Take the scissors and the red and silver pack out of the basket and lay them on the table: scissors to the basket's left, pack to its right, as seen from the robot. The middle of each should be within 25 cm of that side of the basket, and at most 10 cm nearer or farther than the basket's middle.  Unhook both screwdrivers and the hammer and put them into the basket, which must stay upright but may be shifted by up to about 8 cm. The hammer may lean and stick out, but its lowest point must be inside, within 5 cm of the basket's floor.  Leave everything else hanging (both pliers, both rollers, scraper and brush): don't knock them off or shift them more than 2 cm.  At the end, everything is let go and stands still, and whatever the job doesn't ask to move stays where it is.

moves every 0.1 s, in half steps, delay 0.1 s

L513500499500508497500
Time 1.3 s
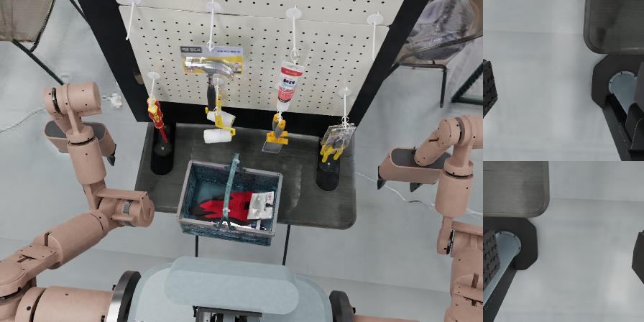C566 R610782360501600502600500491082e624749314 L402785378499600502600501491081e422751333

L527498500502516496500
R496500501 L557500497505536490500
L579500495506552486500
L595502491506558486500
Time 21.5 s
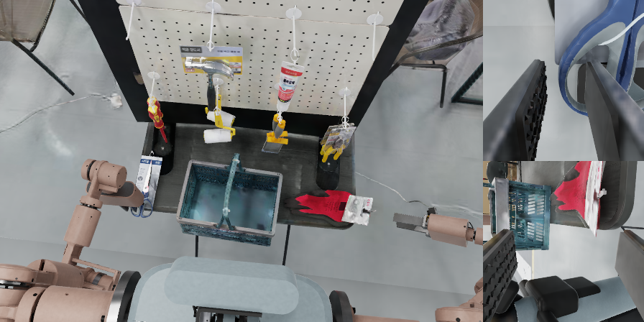C566 R620818346417545534547588497060e638767274 L413853364512599499599488488021e397777297

hold
L500488500
L500478500
L504454504503496503500
L508434509507494507500
L527420532529484522500
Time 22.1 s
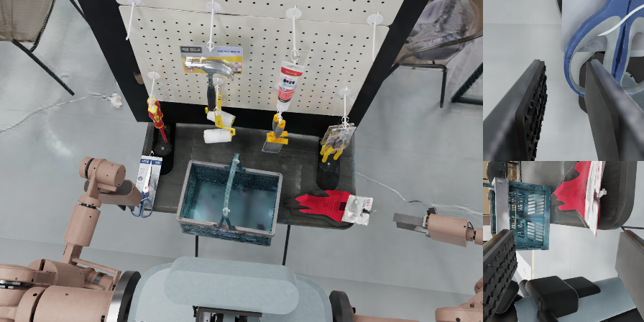C566 R620818346417545534547588497060e638767274 L412846364509600500599491490021e399777296

L542410551548472537500
L549408550552470542500
L553406549551470543500
L558400545555474536500e544498498
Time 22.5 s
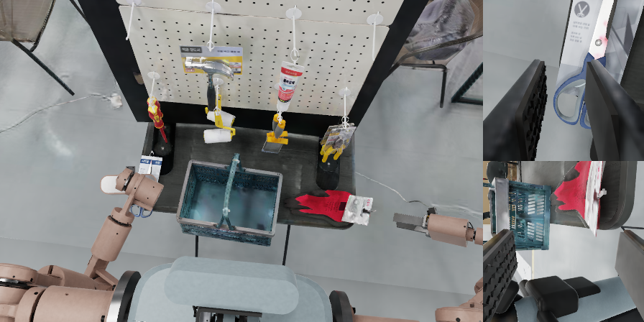C566 R620818346417545534547588497060e638767274 L420825377474590535596521517021e413778291

L558394542558482531500e518498508
L554390538564498520514
L557386532572510507514
L556386525572514504515
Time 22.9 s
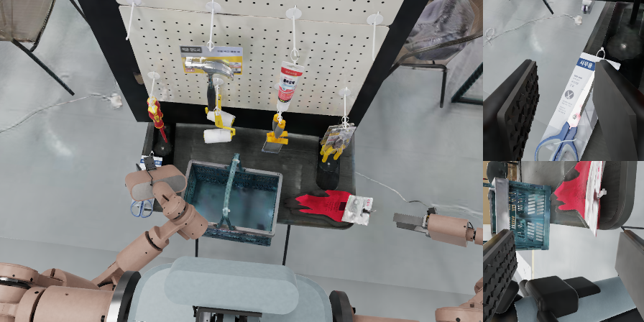C566 R620818346417545534547588497060e638767274 L432801386461559570592520534035e415779288

L554382521572514504512e457510477
L556386519571514506514
L553388519569514507510
L538418514548510505507e492502491
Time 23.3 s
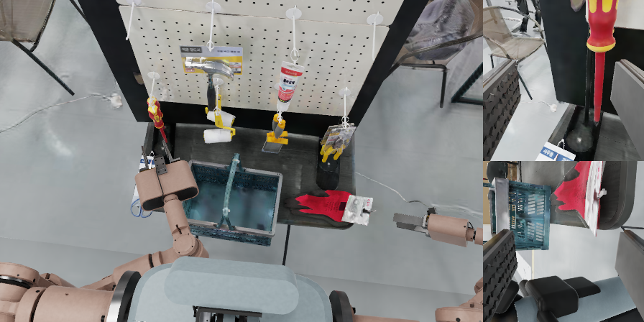C566 R620818346417545534547588497060e638767274 L442779391467520592594505533054e409781285

L524446511531506504500e508502479
L510478502514502501500
L503494500
hold
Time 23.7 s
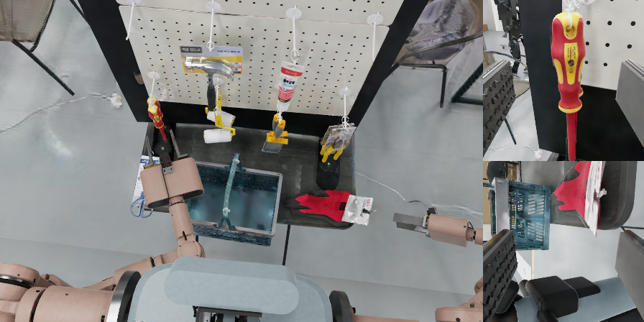C566 R620818346417545534547588497060e638767274 L446769393471500596596501529059e408781284

hold
L498500510
L495500521
L490500545501500499495
L485500563503500500495e503496524
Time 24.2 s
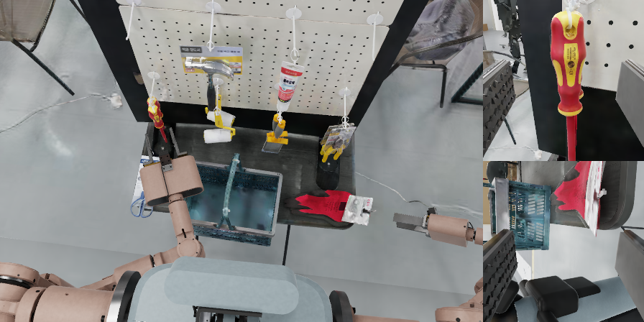C566 R620818346417545534547588497060e638767274 L446770396471501596596501529059e408781285

L483498564501500501491e503494524
L481500559500500500492
L488496543501500499494
L492498527
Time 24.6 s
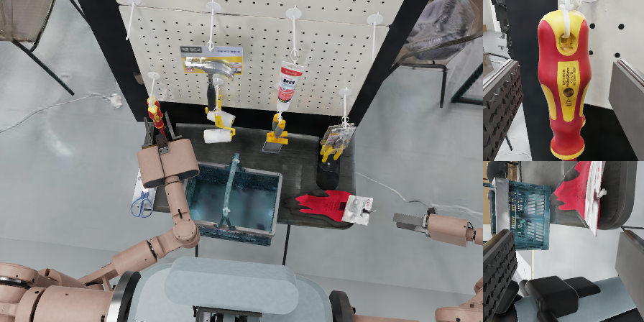C566 R620818346417545534547588497060e638767274 L442770408471500596596501529049e408779291

L497500511500500500460
L498500504500500500460
L499500501500500500469
L500500500500500500469
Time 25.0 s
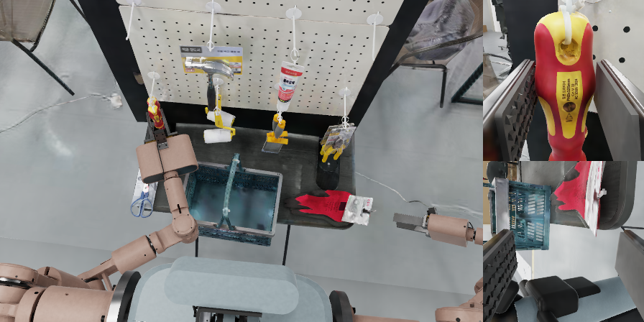C566 R620818346417545534547588497060e638767274 L442770410471499596596500529032e408779293

L500500500500500500469
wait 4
L500494500
L500490500
L500486492
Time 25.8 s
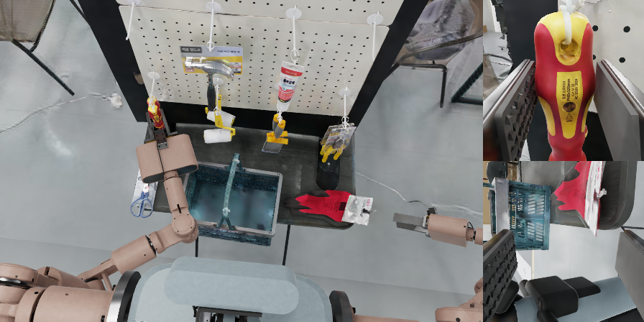C566 R620818346417545534547588497060e638767274 L442770411471500596596501529032e408779292

L499480482
L499484460
L500492443
L499510446481486488490
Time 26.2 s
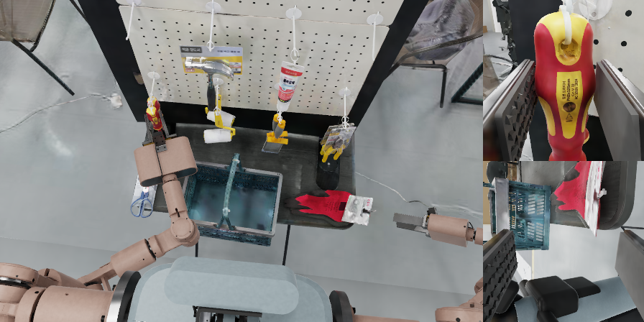C566 R620818346417545534547588497060e638767274 L442765404471499596596500529032e413779289

L501522453461472479490
L507526458453464470490
L507528458449460465490
L514532460449460465490e559438652
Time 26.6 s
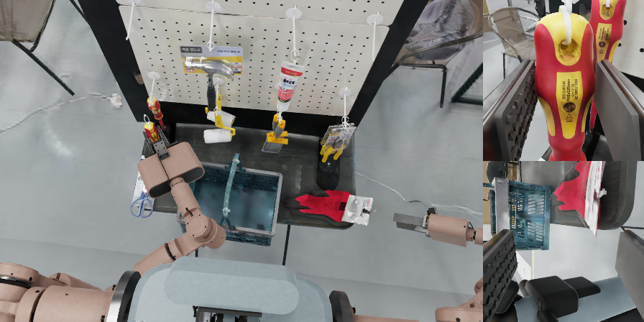C566 R620818346417545534547588497060e638767274 L441772394454531583587498549032e428775288

L518526467452462468490e525422681
L523530468459462467490
L527538467463458463490
L536556462468456459490
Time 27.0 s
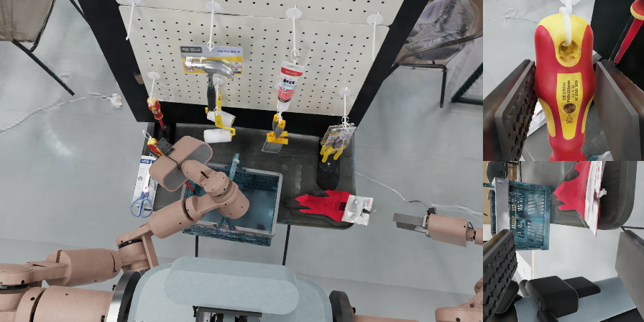C566 R620818346417545534547588497060e638767274 L445781385447568550567498574032e436762316

L544564462471456456490
L550572460471456456490
L553574460471456456490
L565568467483466458490
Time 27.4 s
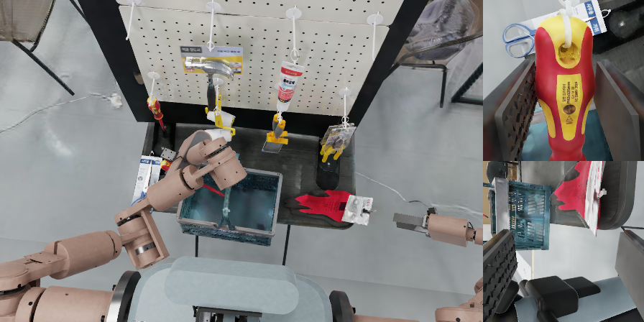C566 R620818346417545534547588497060e638767274 L454796376462591516536499593032e436754326

L576566473495478462490
L589564478504488463490
L596560483511494465490
L575566490511496474490e471536472
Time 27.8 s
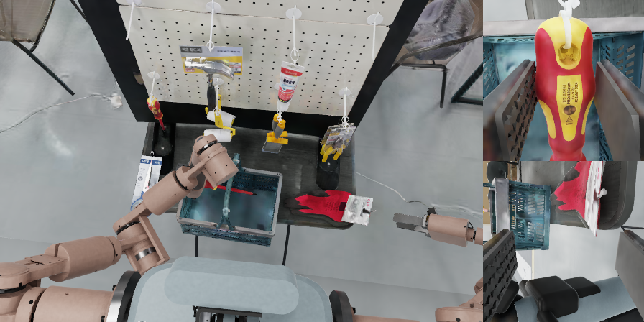C566 R620818346417545534547588497060e638767274 L472809372487599510520492598032e435758322

L554574497509498481490e458530484
L522584507507500490490
L505590512506500495490
L499592514507500496490
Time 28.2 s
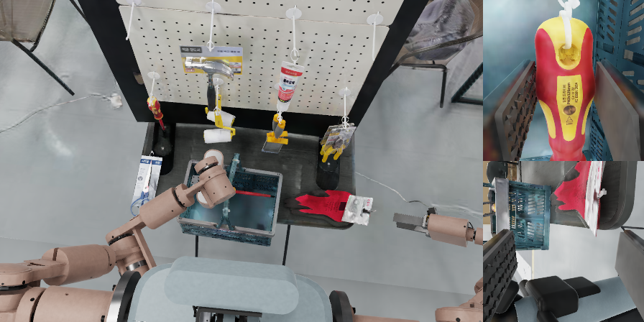C566 R620818346417545534547588497060e638767274 L483827373501598518517482597032e428765317

L499592514507502496490e465516491
L501586513506502497490e472512496
L497580511507500499490
L497556506
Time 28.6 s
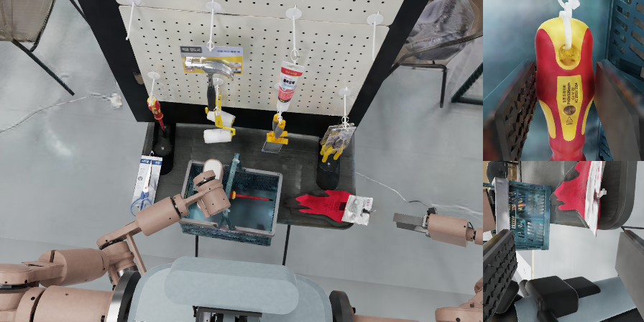C566 R620818346417545534547588497060e638767274 L483843376503597523517477596032e423768315

L497538500
L500522500
L500512500
L500506500
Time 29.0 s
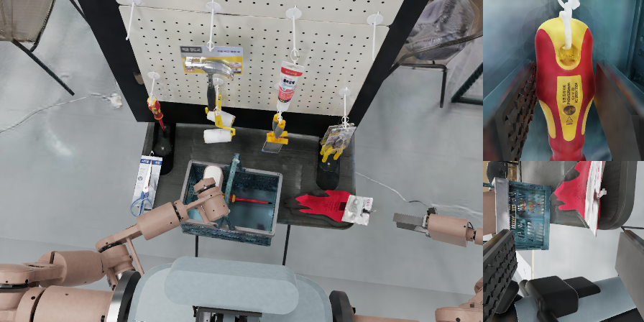C566 R620818346417545534547588497060e638767274 L483850376503597524517476596032e423769313

hold
hold
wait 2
L500500500500500500514
L500500500500500500513
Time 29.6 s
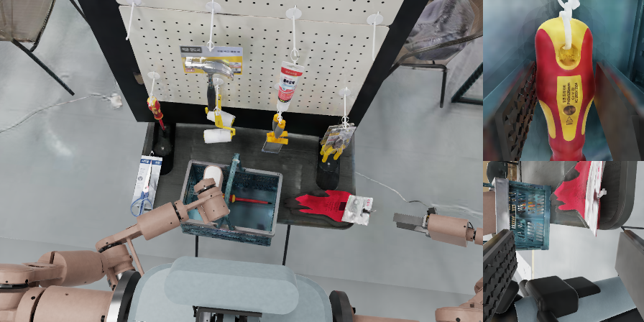C566 R620818346417545534547588497060e638767274 L482851376503597524517476596036e423769313

L500500500500500500507
hold
hold
hold
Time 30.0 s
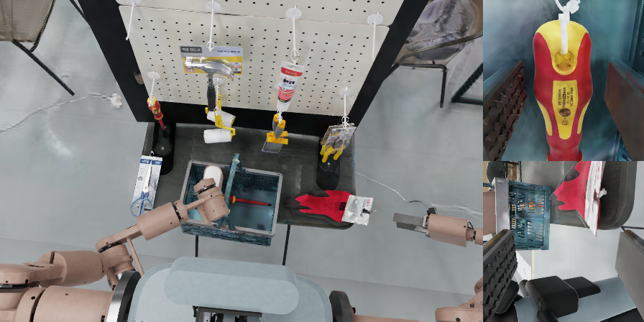C566 R620818346417545534547588497060e638767274 L482851376503597524517476596045e423769313

L500488497
L499474493
L496444487496500501500
L494420481494500503500
L487392477483500508500
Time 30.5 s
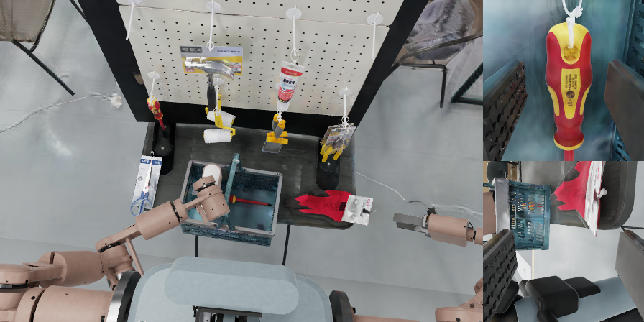C566 R620818346417545534547588497060e638767274 L481843373502598522516478596045e423768314

L483372475473500512500
L473370495482508522500
L460386510495518529500e527436570
L442400529512532543500e513444561
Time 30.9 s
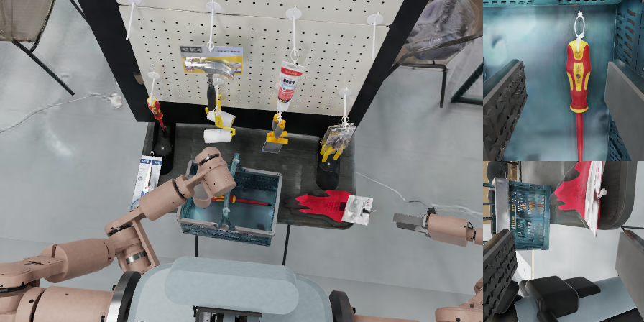C566 R620818346417545534547588497060e638767274 L476818370490599508522494597045e430760323

L426412544525544553500
L423418546529546558500
L422422545527544556500
L430422548529544555500e504532466
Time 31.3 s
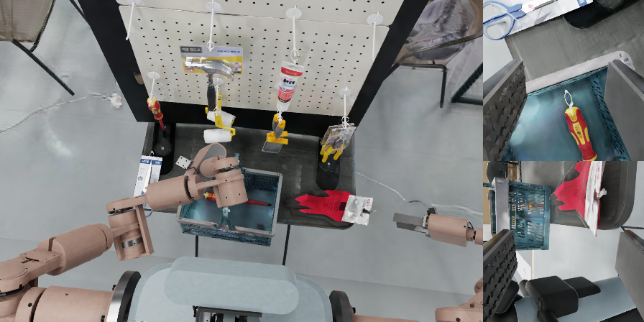C566 R620818346417545534547588497060e638767274 L458798379456583535557496582045e431754330

L441426549530544554500e507564425
L460438539542538540504
L472446537551538529500
L479450536554540526507e431586387
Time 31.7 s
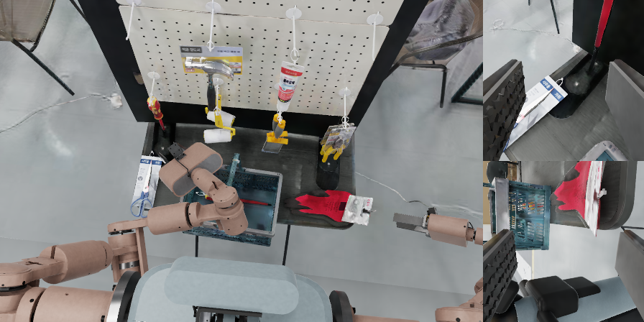C566 R620818346417545534547588497060e638767274 L450784389450555567579498561047e428763319

L483454535553540528506e409572401
L484460533550538528507
L487462533547538527505
L489472526533528521500e406514478
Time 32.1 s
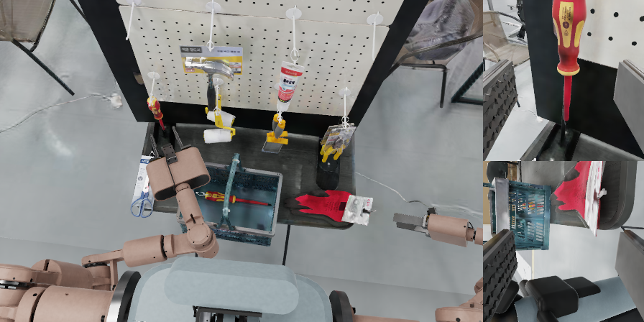C566 R620818346417545534547588497060e638767274 L448772399471510595595497530058e409776303

L491482517519516515500e444508478
L493492507510506507500
hold
hold
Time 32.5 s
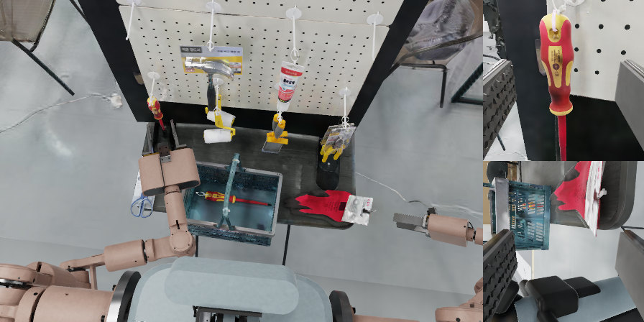C566 R620818346417545534547588497060e638767274 L446769401477500597597501523058e399777301

hold
L498502510
L495502521
L487502542e500502492
L482502560e502502490
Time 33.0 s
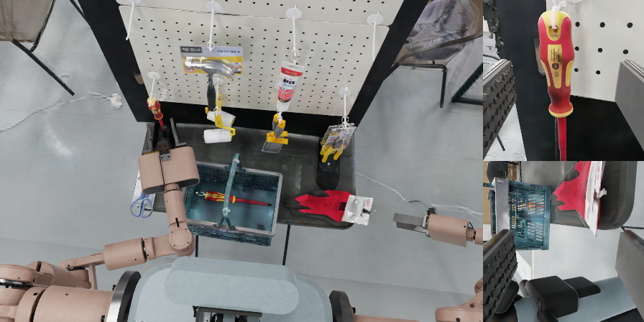C566 R620818346417545534547588497060e638767274 L446770404477500597597501523058e398777301

L479502563500500500490
L483502559500500500490
L490498542501500499493e510500499
L493496525e515506484
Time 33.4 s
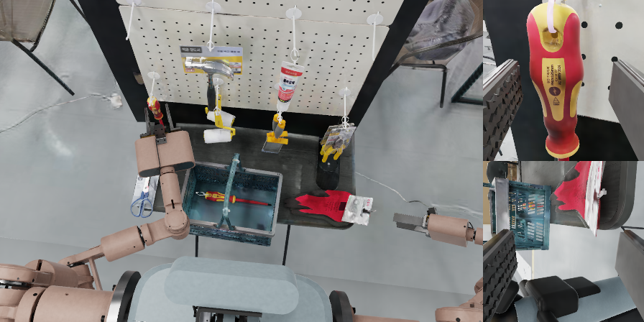C566 R620818346417545534547588497060e638767274 L442770416478500597597501522050e398776303

L495500510500500500460
L499502501500500500460
L500502500500500500469
L500500500499500501469
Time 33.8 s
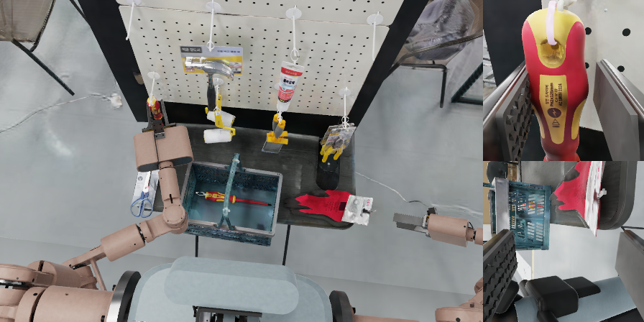C566 R620818346417545534547588497060e638767274 L442770419478499598598500522032e400777301

L500500500500500500469
hold
hold
hold
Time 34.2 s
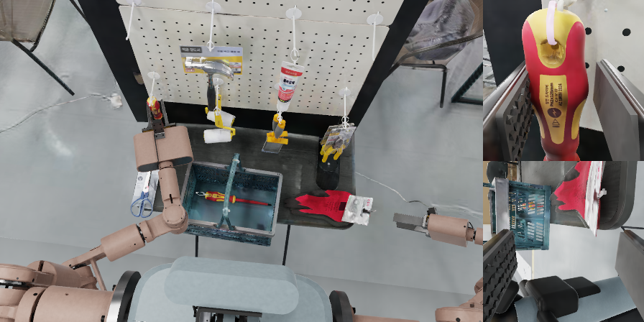C566 R620818346417545534547588497060e638767274 L442770419478499598598500522032e400777301

hold
L500496500
L500492500
L499486490
L499480482e511510471
L499486460e512514451
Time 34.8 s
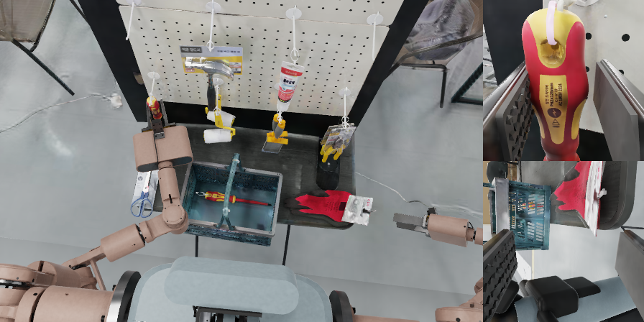C566 R620818346417545534547588497060e638767274 L441768417478500598598501522032e400777300

L497494440
L499500433
L500500435
L498512445479484489490e573506444
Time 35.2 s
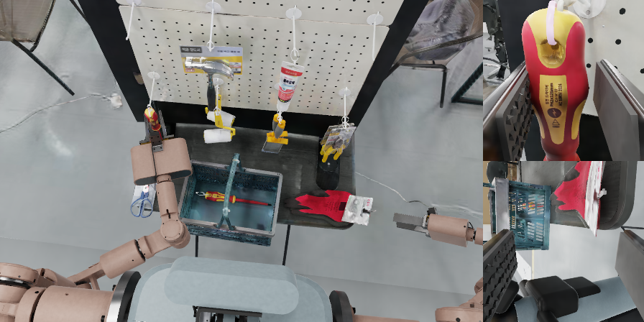C566 R620818346417545534547588497060e638767274 L442766406478500598598500522032e403780290

L501522453460468480490e642494459
L506526456453458470490
L509526459452456468490
L514528460449456468490e586436638
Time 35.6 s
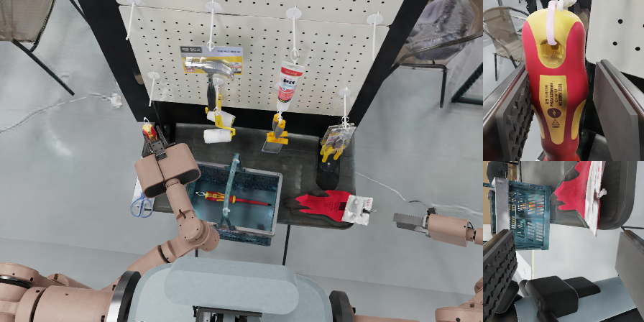C566 R620818346417545534547588497060e638767274 L441772395458530585589497545032e424777287

L520528463450456470490e539420690
L520530465456456470490
L530538467462458464490
L537554463466456460490
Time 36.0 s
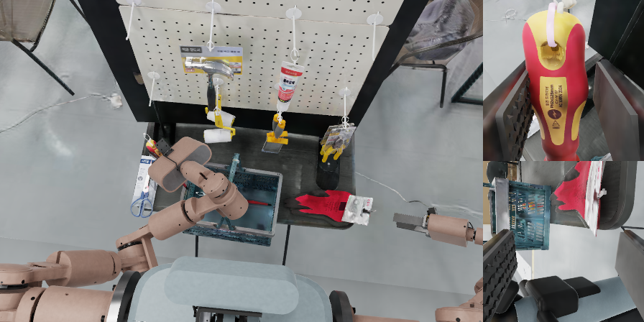C566 R620818346417545534547588497060e638767274 L444781385447568551568498574032e436762315

L543564461469454458490
L550572457471456456490
L553574457471454456490
L565570462475464461490
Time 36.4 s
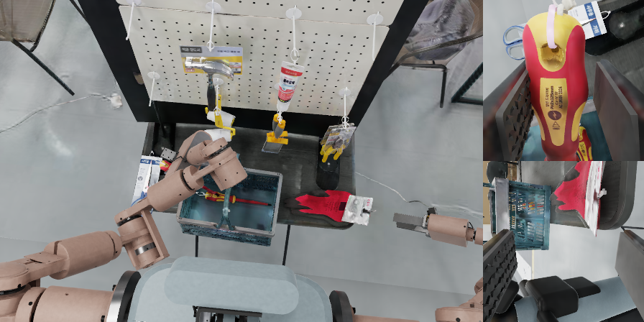C566 R620818346417545534547588497060e638767274 L456798375464592512532500595032e436753327

L575566463480476464490
L586560467484484468490
L595558467484490471490e494498505
L579562474488494478490
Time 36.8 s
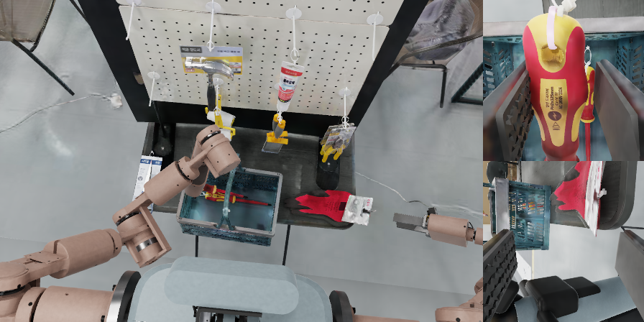C566 R620818346417545534547588497060e638767274 L472809369484599498519505598032e436753327

L559568478492496483490
L529580484493496490490
L505590487493498495490e472512504
L496594490e466510510
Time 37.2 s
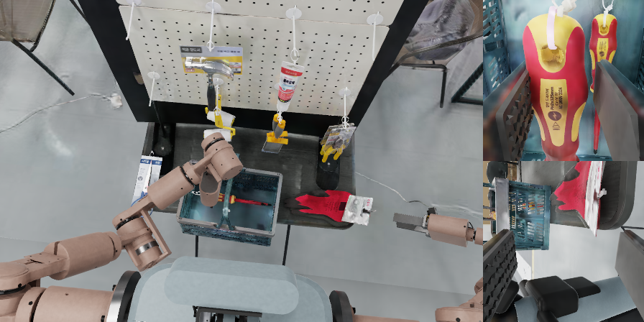C566 R620818346417545534547588497060e638767274 L483827364496600491517510598032e434756326

L493592493496500498490
L495586491
L498580491496498498490
L497560494e494494511
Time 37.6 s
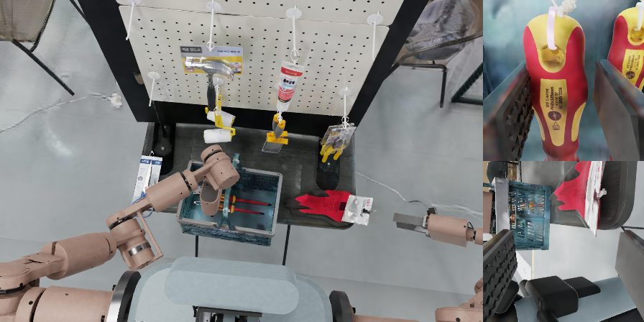C566 R620818346417545534547588497060e638767274 L482843363497599489517512598032e431757326

L499536499e494490517
L497520503
L500512503
L499506501
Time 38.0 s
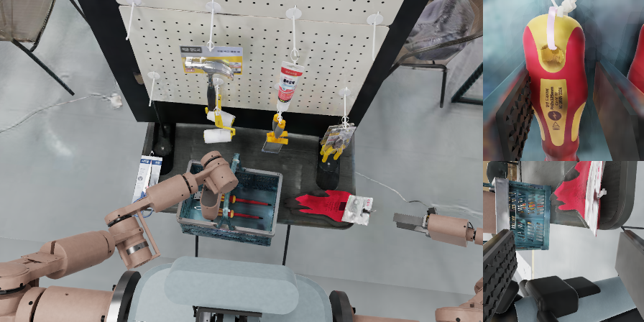C566 R620818346417545534547588497060e638767274 L481851362497599487517513598032e430756327

hold
hold
hold
L500500500500500500514
L500500500500500500513
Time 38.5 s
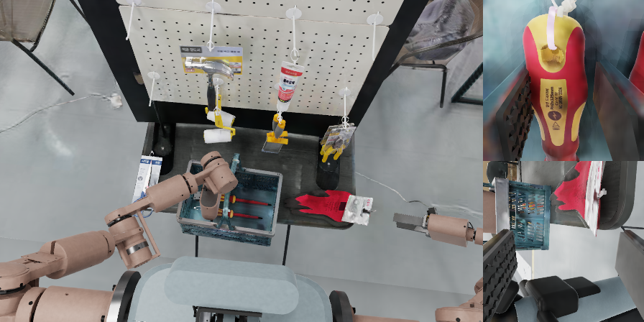C566 R620818346417545534547588497060e638767274 L481851362497599487516513598034e430756327

L500500500500500500508
hold
hold
hold
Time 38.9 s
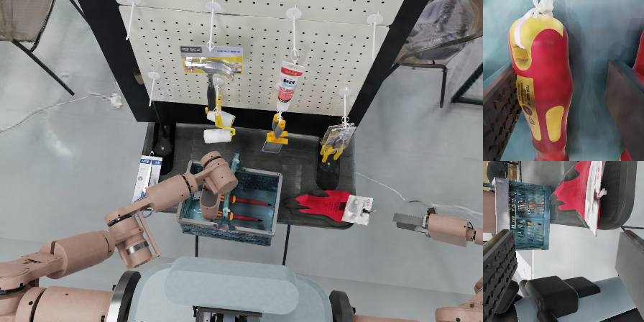C566 R620818346417545534547588497060e638767274 L481851362497599487516513598046e430756327

L501488501
L501476501
L500444508503502500500
L497420511
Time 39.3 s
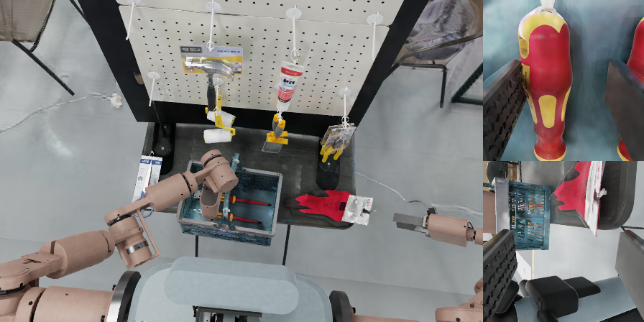C566 R620818346417545534547588497060e638767274 L481847362497599488517513598046e429756328

L491394517514500503500
L486374523522500504500
L469380528525512512500
L453390532527520524500
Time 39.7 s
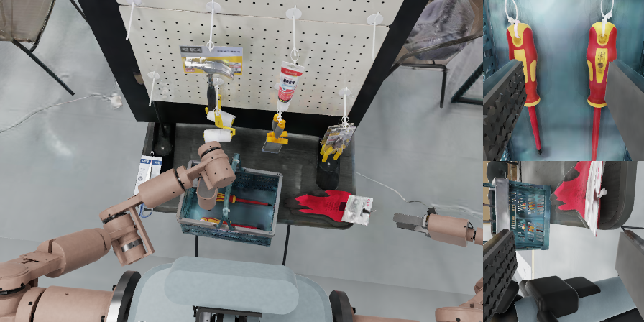C566 R620818346417545534547588497060e638767274 L479824367494600499519503598046e427755330

L442404537528532539500
L430414542528542551500
L427416545528544554500e521482508
L426418546529544555500e522514477
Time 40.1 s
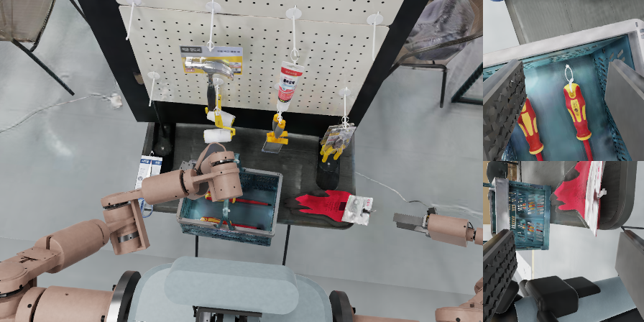C566 R620818346417545534547588497060e638767274 L465804375467591523545493589046e429750334

L437420541529542555500
L452422533526542555500
L473430527541540541500
L491438522553540528500
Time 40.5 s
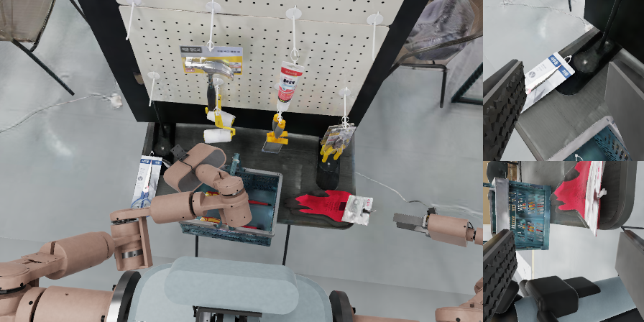C566 R620818346417545534547588497060e638767274 L453786385448565556574501567046e431758324

L502442517557544526500e455600345
L511444515556546525500e431580365
L519446509553546528500
L523440514553546528500
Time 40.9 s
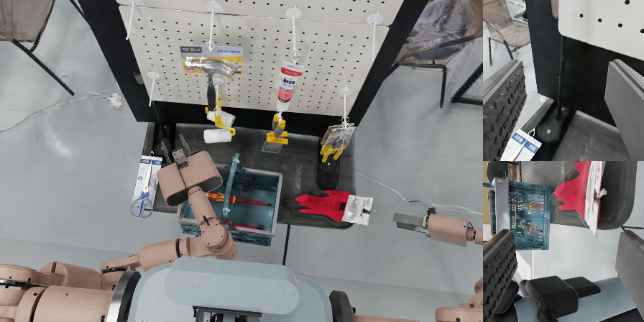C566 R620818346417545534547588497060e638767274 L455772391465526590593495538046e421775299

L531440513547552519500e368524466
L536436510541558512500e353508491
L544430509538564506505
L546428509535568503505
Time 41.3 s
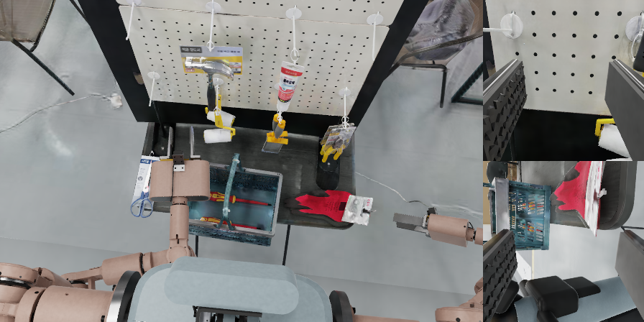C566 R620818346417545534547588497060e638767274 L466756394509488599600498490048e391777296

L548428508532566503506e357444563
L545432508532562506500e381432566
L531452507524542505500
L518466505517526506500
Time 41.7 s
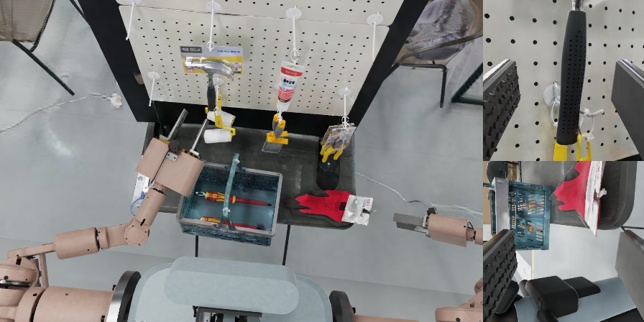C566 R620818346417545534547588497060e638767274 L475741396548468581587504450053e368767308

L508484503508512503500
L500494503e499504490
Le504512483
hold
